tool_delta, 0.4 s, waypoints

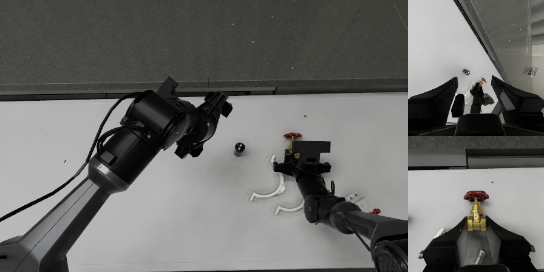R 246 710 261, 2 65 76, 100 0 -2, 31. L 5 495 250, 27 84 46, 58 -53 62, 72. Camera 726, -2 91 41, 100 2 0

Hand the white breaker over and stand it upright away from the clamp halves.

R497500500499499501519 L500500500501500501501
